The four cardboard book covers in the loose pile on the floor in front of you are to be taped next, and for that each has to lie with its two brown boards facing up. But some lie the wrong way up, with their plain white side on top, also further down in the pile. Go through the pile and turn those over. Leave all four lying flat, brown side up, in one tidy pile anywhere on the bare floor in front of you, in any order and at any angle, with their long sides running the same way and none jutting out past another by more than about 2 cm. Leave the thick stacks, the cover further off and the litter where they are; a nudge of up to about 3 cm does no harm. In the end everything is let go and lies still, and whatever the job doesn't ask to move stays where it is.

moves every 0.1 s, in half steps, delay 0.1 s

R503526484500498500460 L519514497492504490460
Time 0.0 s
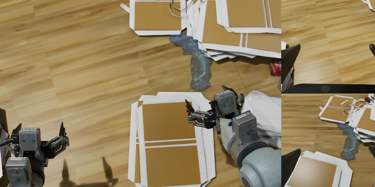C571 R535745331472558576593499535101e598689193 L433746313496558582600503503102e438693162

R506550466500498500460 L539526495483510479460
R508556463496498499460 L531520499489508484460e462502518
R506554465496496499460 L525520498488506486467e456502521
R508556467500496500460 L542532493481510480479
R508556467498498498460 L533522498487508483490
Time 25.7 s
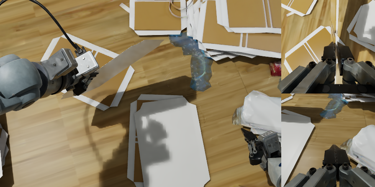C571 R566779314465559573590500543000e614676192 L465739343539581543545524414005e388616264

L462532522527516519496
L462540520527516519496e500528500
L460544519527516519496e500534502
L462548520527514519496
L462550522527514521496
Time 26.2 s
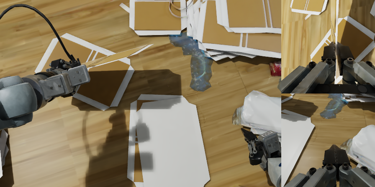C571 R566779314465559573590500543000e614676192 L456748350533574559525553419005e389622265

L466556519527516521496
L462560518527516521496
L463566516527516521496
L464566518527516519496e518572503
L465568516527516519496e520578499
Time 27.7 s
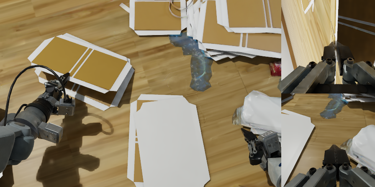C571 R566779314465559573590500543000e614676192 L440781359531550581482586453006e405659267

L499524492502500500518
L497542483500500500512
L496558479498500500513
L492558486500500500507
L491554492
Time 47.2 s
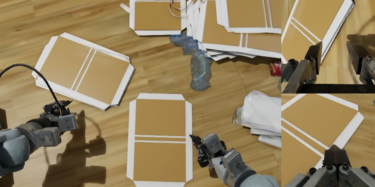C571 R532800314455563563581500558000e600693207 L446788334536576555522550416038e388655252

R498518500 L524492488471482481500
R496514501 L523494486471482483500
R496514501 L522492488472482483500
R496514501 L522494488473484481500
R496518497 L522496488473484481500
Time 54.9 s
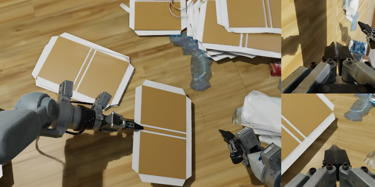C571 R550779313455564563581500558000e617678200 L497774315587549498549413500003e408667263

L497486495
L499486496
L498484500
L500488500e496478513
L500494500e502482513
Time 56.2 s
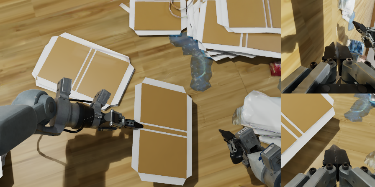C571 R550779313455564563581500558000e617678200 L495770316587549501549413501003e405661266

L459496523500478502497
L470494523500480500498
L463490536500472498497e473490479
L458498529500478500497
L461500524500480500497
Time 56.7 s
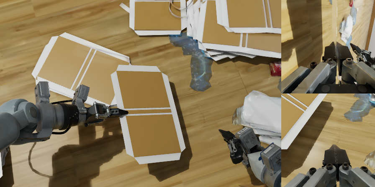C571 R550779313455564563581500558000e617678200 L484769325584550521549413512003e397659260

L455496539500472500497
L457500527500478502497
L461498528500478500497
L455498539498472498497
L459502527500478500497
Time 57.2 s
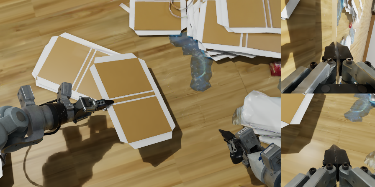C571 R550779313455564563581500558000e617678200 L473768334577550540544413523003e393659255

L460502530500478500497
L453502537500470498497
L461502528500478500497
L461506524498478500497
L454504541500468500497
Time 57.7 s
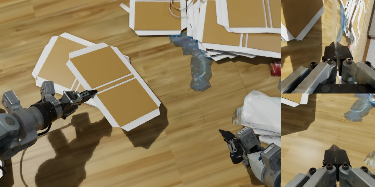C571 R550779313455564563581500558000e617678200 L463769343567550555538413532003e390660250

L463508524500478500497e493522468
L470508521500480500497e496528463
L453510537500468500497
L446512539500462498497
L453514535500464498497
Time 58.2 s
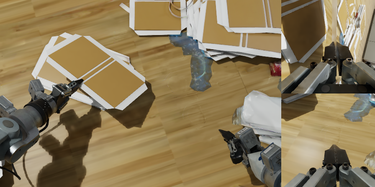C571 R550779313455564563581500558000e617678200 L450771352549550572528413541003e390666244

L458516531498466500497e512544464
L460516532498464500497e517552458
L474518520500476498497
L499524504
L496522499
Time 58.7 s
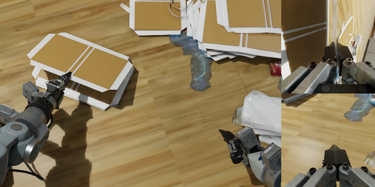C571 R550779313455564563581500558000e617678200 L444776358532550580518413546003e393674238

L492516499e514526480
L496510499500500500514e513526474
L494508499500498498511
L492524490500500500520
L491542482500500500513
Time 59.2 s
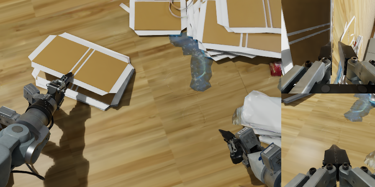C571 R550779313455564563581500558000e617678200 L443779357533549581518413546016e397679236

L490558478498500502513e532534489
L489566480498500502507e540538491
L484560487
L484558489
L480532476
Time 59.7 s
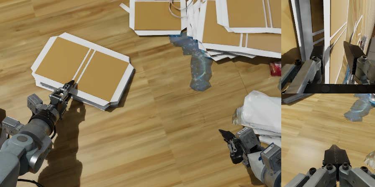C571 R550779313455564563581500558000e617678200 L442793354533549581518413546029e403685235

L478512462
L474500451
L484494453
L491496458
L498498475
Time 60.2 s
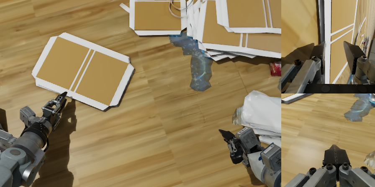C571 R550779313455564563581500558000e617678200 L437793344532550581518413546029e399684229

L501472484e475488469
L498444489e458474460
L496454497
L508480499
L509500495
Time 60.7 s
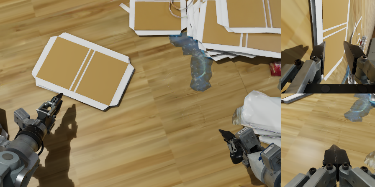C571 R550779313455564563581500558000e617678200 L437786342532550581518413546029e394680224

L499504496
L498502498
hold
L496460489500500500540
L491418480500500500540
L489398472502500498539
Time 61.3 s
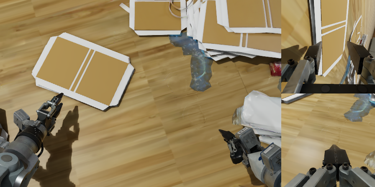C571 R550779313455564563581500558000e617678200 L434780339531551580519414547059e389676220

L499398459503502496520
L496410442500502498509
L488414439e457436432
L498448463e479466456
L508482489
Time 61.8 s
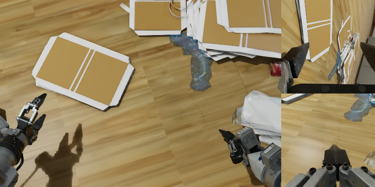C571 R550779313455564563581500558000e617678200 L430759328532550581519413546079e377662208

L510496500
hold
hold
hold
hold
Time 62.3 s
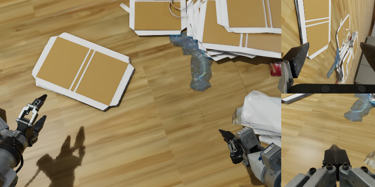C571 R550779313455564563581500558000e617678200 L431759328532550581519413546079e377661206

hold
hold
hold
hold
hold
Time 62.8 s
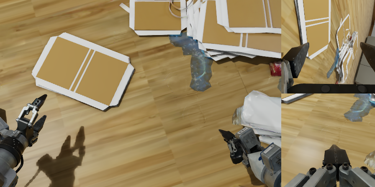C571 R550779313455564563581500558000e617678200 L431759328532550581519413546079e377661206

hold
hold
hold
hold
hold
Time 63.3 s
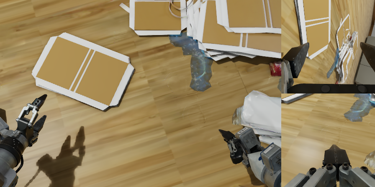C571 R550779313455564563581500558000e617678200 L431759328532550581519413546079e377661206

done
